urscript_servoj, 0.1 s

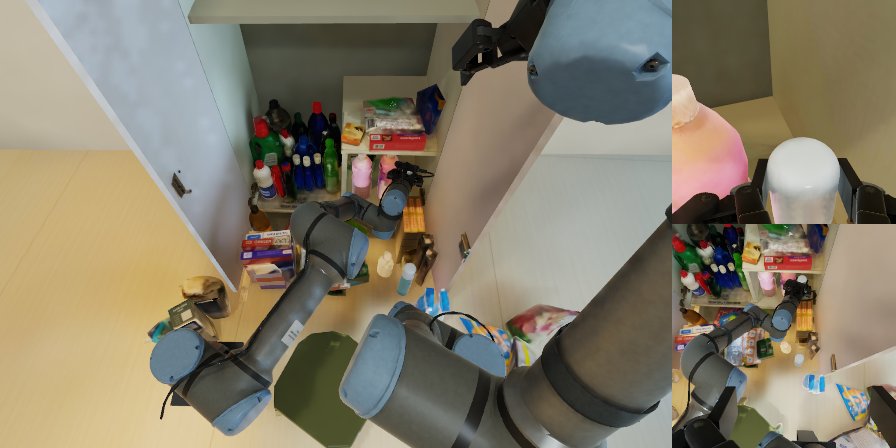R joints 61 -115 50 -49 -76 -28, 251 -237 1168, 47 2 -88, 3 -100 -1, 88. L joints -123 -176 -47 16 102 -7, 786 -280 353, 85 -29 -45, -32 -95 1, 48. Camera -169 -44 1474, 53 3 -85, 3 -100 -2
servoj([1.0659, -2.0129, 0.8753, -0.8584, -1.3187, -0.4972]) # right
rq_move(0) # right
servoj([-2.1465, -3.0720, -0.8266, 0.2799, 1.7890, -0.1305]) # left
rq_move(115) # left

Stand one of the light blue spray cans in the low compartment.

servoj([-2.1597, -3.1318, -0.6972, 0.2078, 1.8002, -0.1369]) # left
rq_move(232) # left
